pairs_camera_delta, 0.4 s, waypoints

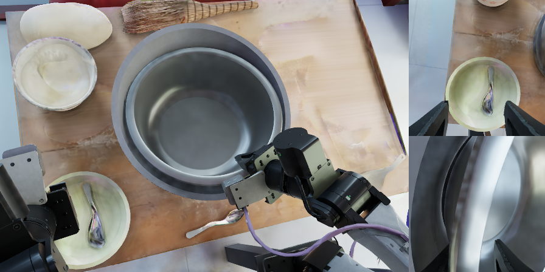R 81 60 745, -56 -13 82, -36 -85 -38, 29. L -248 97 551, -29 -19 94, 93 -26 24, 46. Camera 854, 23 -24 -94

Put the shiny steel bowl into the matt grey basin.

R: position x=+7 y=+3 z=-9 rotation rx=-0.7 ry=+0.2 rz=-0.2 grip=+5 | L: position x=-13 y=+46 z=+35 rotation rx=+1.4 ry=+4.4 rz=-11.9 grip=+1
